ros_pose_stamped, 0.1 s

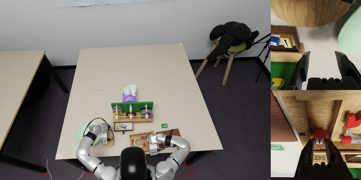R 263 -113 28, 38 3 -93, -9 100 0, 20. L 352 204 61, 44 2 -90, -4 100 0, 50. Camera -88 2 1150, 57 -3 -82, -7 -100 -1
right_pose: {position: {x: 0.2626, y: -0.1130, z: 0.0284}, orientation: {x: -0.045, y: 0.980, z: 0.007, w: 0.192}}
right_gripper: {position: 0.0198}
left_pose: {position: {x: 0.3520, y: 0.2041, z: 0.0614}, orientation: {x: -0.021, y: 0.974, z: 0.005, w: 0.225}}
left_gripper: {position: 0.0504}

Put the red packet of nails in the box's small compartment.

right_pose: {position: {x: 0.2624, y: -0.1128, z: 0.0276}, orientation: {x: -0.044, y: 0.980, z: 0.008, w: 0.192}}
right_gripper: {position: 0.0000}
left_pose: {position: {x: 0.3512, y: 0.2015, z: 0.0618}, orientation: {x: -0.019, y: 0.974, z: 0.004, w: 0.226}}
left_gripper: {position: 0.0485}
